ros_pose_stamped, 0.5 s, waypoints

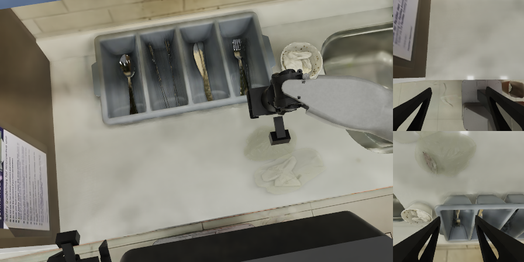R 463 -189 172, 23 0 -97, 0 100 0, 59. L 186 303 110, 57 -1 -82, 1 -100 1, 89. Camera 177 33 991, 29 -5 -96, -16 -99 0
right_pose: {position: {x: 0.4633, y: -0.1887, z: 0.1723}, orientation: {x: 0.000, y: 0.993, z: 0.000, w: 0.117}}
right_gripper: {position: 0.0588}
left_pose: {position: {x: 0.1861, y: 0.3031, z: 0.1096}, orientation: {x: 0.955, y: 0.004, z: 0.298, w: 0.004}}
left_gripper: {position: 0.0894}

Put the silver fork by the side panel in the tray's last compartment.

right_pose: {position: {x: 0.4572, y: -0.1897, z: 0.1731}, orientation: {x: 0.002, y: 0.994, z: -0.002, w: 0.112}}
right_gripper: {position: 0.0598}
left_pose: {position: {x: 0.1859, y: 0.3028, z: 0.1092}, orientation: {x: 0.954, y: 0.005, z: 0.298, w: 0.001}}
